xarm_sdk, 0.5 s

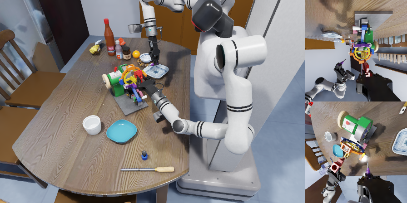R 271 -124 234, -21 43 -88, -34 -87 -35, 13. L 323 20 238, 64 -76 7, 77 64 1, 22. Camera 158 725 807, 11 -70 -71, -99 -15 -1
right.set_servo_cartesian([271.2, -123.5, 233.7, -158.1, 19.0, -13.7])
right.set_gripper_position(173)
left.set_servo_cartesian([322.6, 19.8, 237.6, 8.3, 85.8, -41.6])
left.set_gripper_position(287)

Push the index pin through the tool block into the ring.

right.set_servo_cartesian([277.6, -77.7, 229.0, -159.4, -5.0, 23.0])
right.set_gripper_position(0)
left.set_servo_cartesian([322.7, 19.8, 237.7, 9.0, 85.8, -41.0])
left.set_gripper_position(0)
